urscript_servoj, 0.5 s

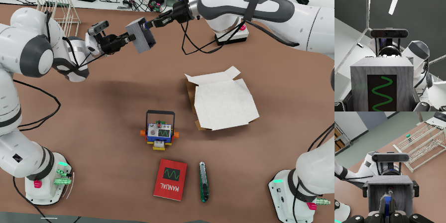R joints -1 30 55 -95 39 151 -48, 491 113 417, -2 87 -50, 87 -23 -43, 8. L joints -35 25 23 -131 -121 61 118, 484 165 369, 2 -87 50, -87 23 44, 73. Camera -200 1 1110, 43 3 -90, 8 -100 1
servoj([-0.0169, 0.5164, 0.9611, -1.6543, 0.6858, 2.6439, -0.8450]) # right
rq_move(232) # right
servoj([-0.6094, 0.4439, 0.3945, -2.2813, -2.1142, 1.0589, 2.0647]) # left
rq_move(44) # left

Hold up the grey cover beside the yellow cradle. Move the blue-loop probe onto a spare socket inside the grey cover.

servoj([0.0324, 0.5523, 0.9322, -1.6235, 0.6560, 2.6629, -0.8269]) # right
rq_move(255) # right
rq_move(159) # left
